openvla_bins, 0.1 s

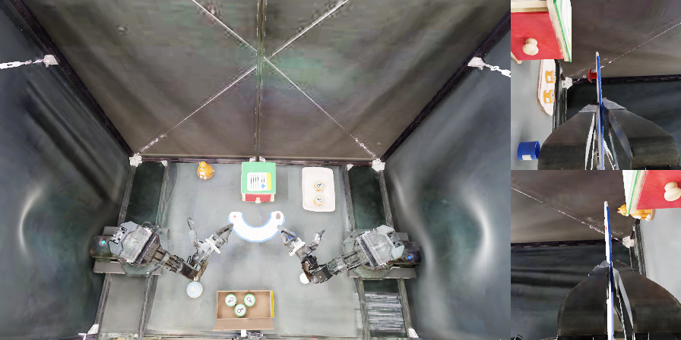R 95 223 1112, -56 -75 36, 0 43 90, 1. L -93 217 1112, 59 -72 35, 1 -43 -90, 1. Camera 1258, 1 -43 -90

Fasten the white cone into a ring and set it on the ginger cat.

130 127 129 149 141 122 0 128 129 129 150 113 134 0
